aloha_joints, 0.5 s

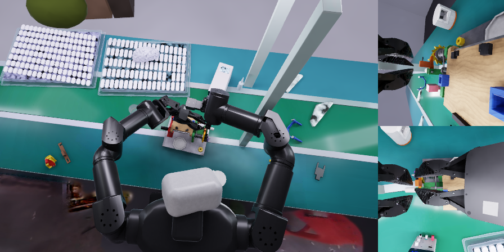R joints -96 -20 102 -86 -51 70 40, 495 -81 183, 1 5 -100, 98 -20 0, 22. L joints -77 24 -103 -58 -119 5 59, 483 -54 184, -23 -82 -52, 97 -20 -10, 23. Camera 49 -5 1389, 34 2 -94, 5 -100 0
[-1.342, 0.422, -1.805, -1.011, -2.075, 0.082, 1.024, 0.25, -1.680, -0.353, 1.788, -1.496, -0.897, 1.216, 0.698, 0.24]

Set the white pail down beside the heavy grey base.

[-1.346, 0.430, -1.805, -1.011, -2.074, 0.076, 1.020, 0.25, -1.695, -0.360, 1.806, -1.506, -0.904, 1.228, 0.709, 0.24]
